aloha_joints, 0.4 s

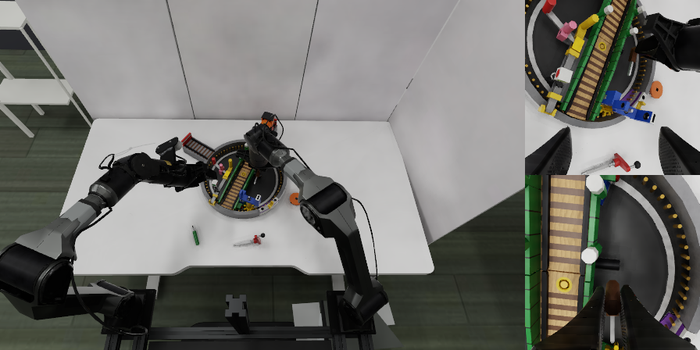R joints 35 131 -112 -7 70 55, 417 -42 97, 19 -1 -98, -28 -96 -5, 10. L joints -20 80 -58 -34 43 -7, 304 111 213, 34 -55 -77, 3 -81 59, 60. Camera -106 -36 939, 51 -2 -86, 1 -100 3
[-0.344, 1.395, -1.004, -0.596, 0.751, -0.126, 0.60, 0.611, 2.282, -1.961, -0.124, 1.217, 0.957, 0.10]

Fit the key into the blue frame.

[-0.339, 1.405, -0.994, -0.607, 0.753, -0.112, 0.60, 0.671, 2.317, -2.019, -0.149, 1.255, 1.100, 0.00]
